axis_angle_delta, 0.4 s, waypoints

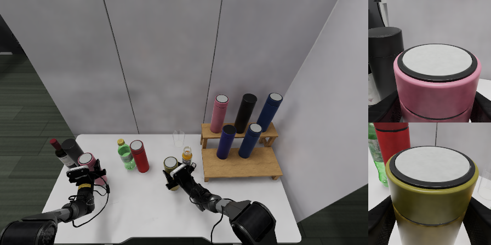R 372 -5 167, 73 63 -28, 65 -76 0, 64. L 380 370 185, 93 28 -23, 29 -96 0, 64. Camera -48 -63 962, 66 0 -75, 1 -100 1

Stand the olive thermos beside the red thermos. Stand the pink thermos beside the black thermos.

right position: 0.3 0.2 1.6; rotation: 0.64 -0.76 0.10 3.4; gripper: 5.2
left position: -0.1 0.1 0.0; rotation: -0.41 -0.59 0.70 0.6; gripper: 5.2
